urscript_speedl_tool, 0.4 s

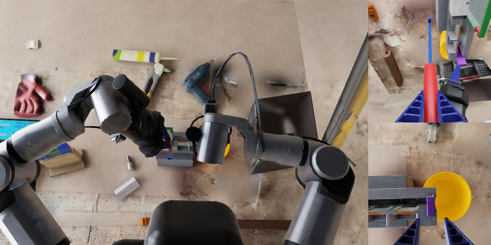R 71 959 378, 2 91 42, 100 0 -5, 30. L -58 827 310, 35 94 1, 7 -4 100, 16. Camera 1173, -1 91 41, 100 1 0

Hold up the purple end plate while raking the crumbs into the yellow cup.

speedl(in_tool([0.003, -0.002, 0.045, 0.00, 0.01, -0.01]), a=5) # right
rq_move(181) # right
speedl(in_tool([0.000, 0.000, 0.000, 0.00, 0.00, 0.00]), a=5) # left
rq_move(255) # left
